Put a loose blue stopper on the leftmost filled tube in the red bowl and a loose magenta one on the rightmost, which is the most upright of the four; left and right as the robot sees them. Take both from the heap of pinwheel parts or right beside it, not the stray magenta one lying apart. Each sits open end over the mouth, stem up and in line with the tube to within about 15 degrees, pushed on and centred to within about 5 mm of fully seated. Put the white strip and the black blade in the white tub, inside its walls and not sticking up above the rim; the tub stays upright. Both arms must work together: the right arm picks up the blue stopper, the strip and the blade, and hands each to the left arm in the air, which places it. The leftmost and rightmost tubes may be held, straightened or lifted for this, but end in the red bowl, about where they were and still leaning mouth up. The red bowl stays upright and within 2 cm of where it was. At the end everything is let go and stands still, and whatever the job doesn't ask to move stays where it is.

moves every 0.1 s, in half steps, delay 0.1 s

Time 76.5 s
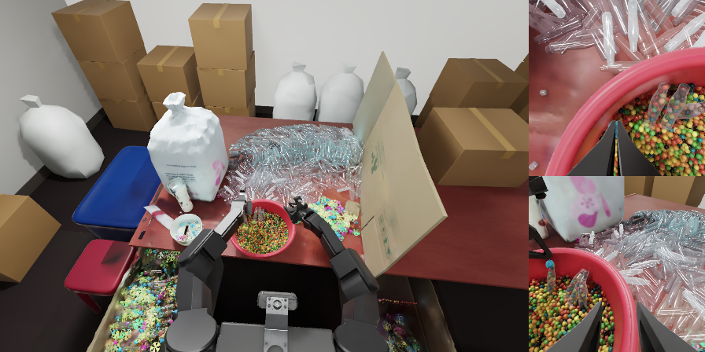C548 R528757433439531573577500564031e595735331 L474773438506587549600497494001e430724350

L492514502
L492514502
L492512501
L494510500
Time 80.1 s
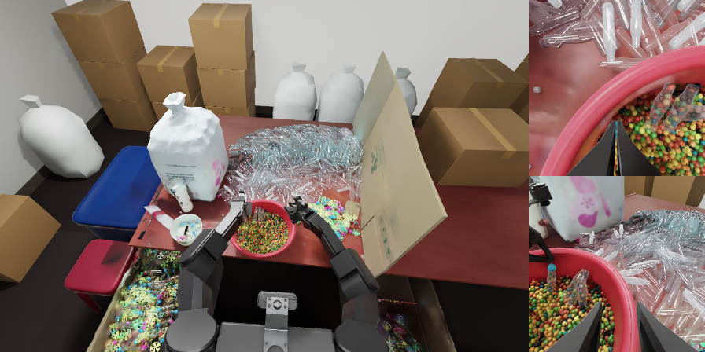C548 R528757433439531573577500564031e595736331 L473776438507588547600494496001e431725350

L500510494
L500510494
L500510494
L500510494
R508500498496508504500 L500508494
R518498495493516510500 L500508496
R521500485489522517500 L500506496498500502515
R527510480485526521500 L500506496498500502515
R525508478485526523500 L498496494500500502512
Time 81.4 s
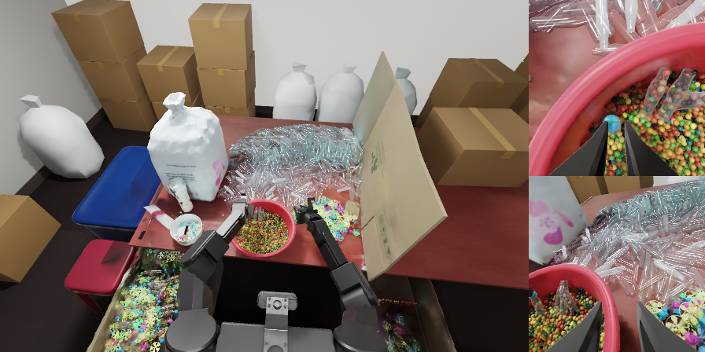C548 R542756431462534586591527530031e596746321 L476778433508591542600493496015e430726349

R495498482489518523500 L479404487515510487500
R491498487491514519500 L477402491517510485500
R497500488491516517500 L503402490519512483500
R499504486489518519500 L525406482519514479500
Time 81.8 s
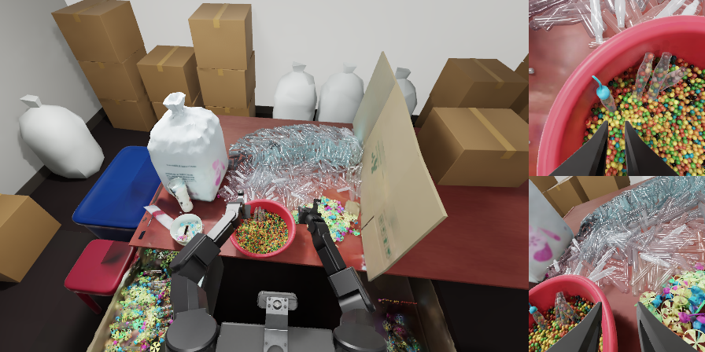C548 R547756429472536589591539513031e593750317 L475769428518589543598485490015e422727345

R495506486491516519500 L531412480519516479500
R493508488491514519500 L531416482519514481505
R495510488489516519500 L531420484519512479505
R497510490489518517500 L541418481519514479500
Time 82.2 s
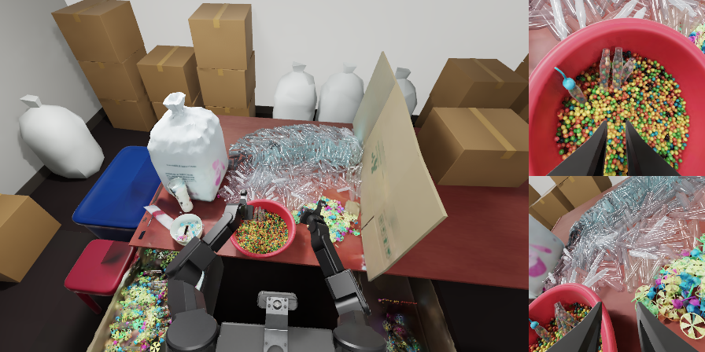C548 R551756427480539590587549498031e590753316 L485760421535582544593471479018e418729342

R487506491495508512500 L518438493515508489500
R488508493495508512500 L522434493517508487500
R498514492491516515500 L533428488517510481500
R496518492489518519500 L549422477517514477500
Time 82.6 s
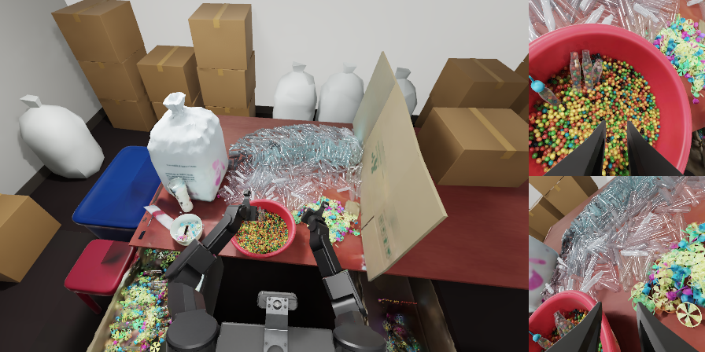C548 R554757426487543590582555486031e587755315 L492754417548576545588462471019e418732340

R484512493493508512500 L527436490515508487500
R488514495493510512500 L537436490515510485500
R496518494491516515500 L549430485517512481500
R492520497489516519500 L561426476517514477500
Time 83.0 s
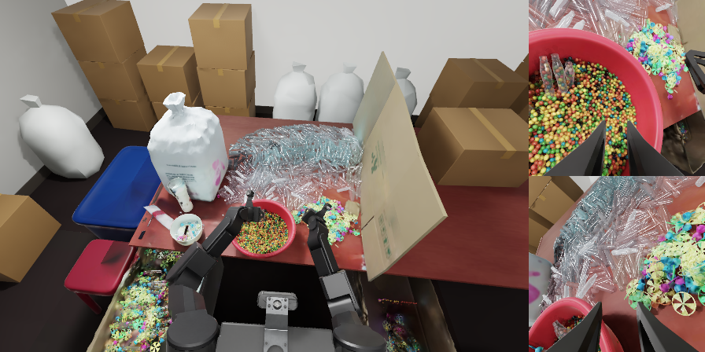C548 R556759426493547588575560474031e582756316 L499748413559568544581454463019e419735339

R492530497487520521500 L566450494515512483505
R498536498485526523500 L563476516515506489505
R490530501487516517500 L537486522510502495500
R486532505487516517500 L507486518
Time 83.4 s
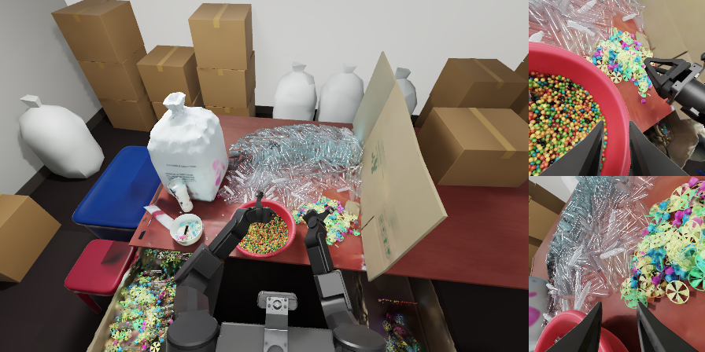C548 R558762425501552585562566458031e575758316 L512744410570558542572447454023e425738339

R494540506485526521500 L489478517506496502500
R487546515484528525496 L489474517508496501500
R479548517484526525500 L491472515508498501500
R483554517484528525500 L489472515508498501500
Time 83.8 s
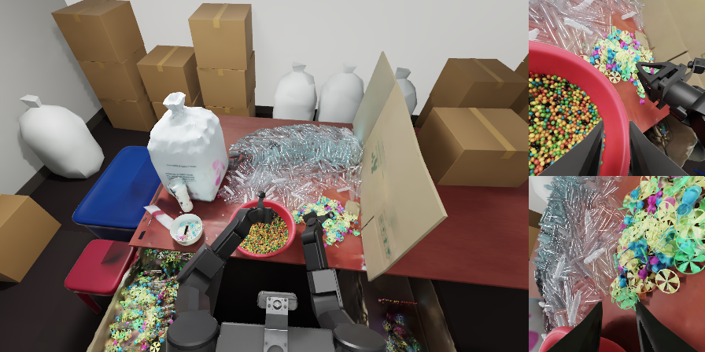C548 R559770426509561579544569442029e567758318 L513745411570558542571447455023e426738339

R485558515484528525500 L489476513508498501500
R479562515482526525500e460476533 L495478510506498502500
R479558517483524523500e472472536 L495484508
R487540515487516513500 L496490504
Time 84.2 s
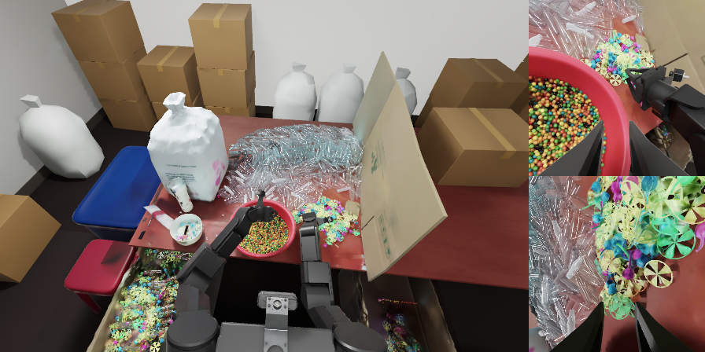C548 R560781428515570570519567429028e558755323 L513743412569558543572448454023e426738340

R481534515491506511500 L496496500
R475528518497500508500 L496498500
R477526515496500506500 L496498500
R479520513496500504500
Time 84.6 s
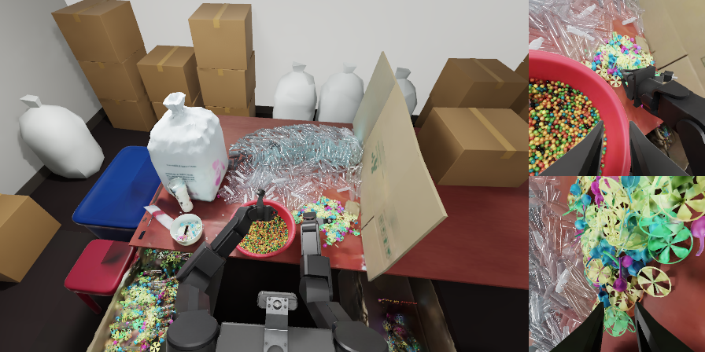C548 R562787431517573566511565425028e557752327 L513742412569558544572448454023e426737340

R477516513e509484517
R477512513e511484517
R495512512498498498500
R511512511
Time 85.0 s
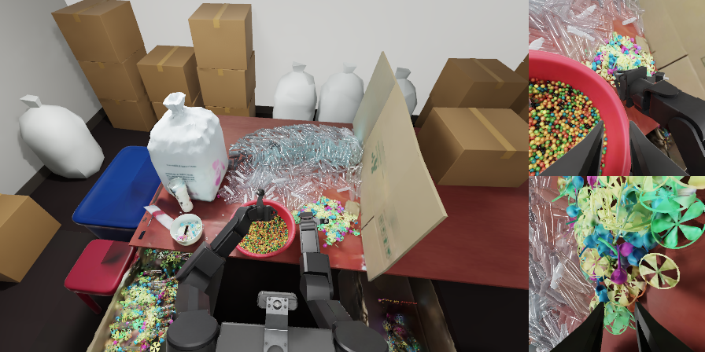C548 R558790433514574566509565425028e558750329 L513742412569558544572448454023e426737340

R505508510
R498504506
R496502502
R496500502
